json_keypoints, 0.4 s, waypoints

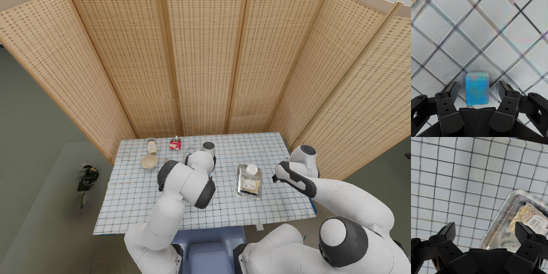R 381 -439 187, 2 2 -100, -27 96 1, 85. L 520 7 20, 0 0 -100, 76 -65 0, 60. Camera -69 43 1153, 63 -2 -78, -1 -100 1
{"right": {"points": [378.9, -440.8, 307.1, 395.1, -489.1, 186.4, 367.0, -388.0, 187.8]}, "left": {"points": [520.4, 6.6, 139.7, 550.3, -19.0, 19.5, 489.7, 33.0, 19.8]}}

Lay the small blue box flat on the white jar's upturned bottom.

{"right": {"points": [363.2, -458.8, 316.5, 377.0, -509.4, 196.4, 349.8, -407.9, 196.5]}, "left": {"points": [519.0, 7.6, 142.5, 549.1, -18.2, 22.4, 488.4, 33.8, 22.6]}}
